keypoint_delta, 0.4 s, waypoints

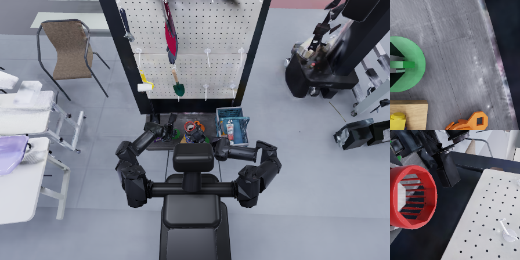R -31 1227 646, -46 33 82, 79 -27 55, 62. L -161 1409 706, 15 91 40, 94 -1 -34, 8. Camera 1480, 0 89 46, 100 0 0

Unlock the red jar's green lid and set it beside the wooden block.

R500500500532489523467510477 L500519503492501504508500498
